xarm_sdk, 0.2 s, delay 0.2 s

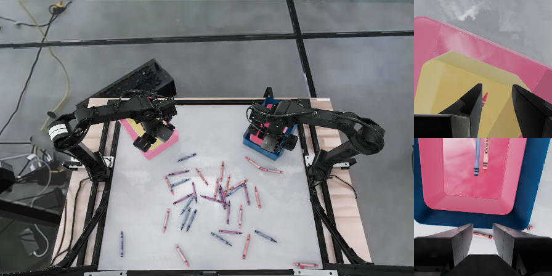R 114 -249 107, -1 -1 -100, -46 -89 1, 26. L 138 221 102, 0 0 -100, -85 52 0, 26. Camera -296 10 1036, 42 0 -91, -1 -100 0
right.set_servo_cartesian([113.6, -249.5, 107.4, 179.4, 0.3, -27.1])
right.set_gripper_position(274)
left.set_servo_cartesian([138.4, 221.2, 101.8, 179.9, 0.2, -121.4])
left.set_gripper_position(272)

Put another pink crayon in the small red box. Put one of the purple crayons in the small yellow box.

right.set_servo_cartesian([4.4, -203.8, 86.9, 179.7, 0.5, -19.2])
right.set_gripper_position(278)
left.set_servo_cartesian([61.4, 166.0, 94.1, 179.2, -0.3, -88.6])
left.set_gripper_position(275)
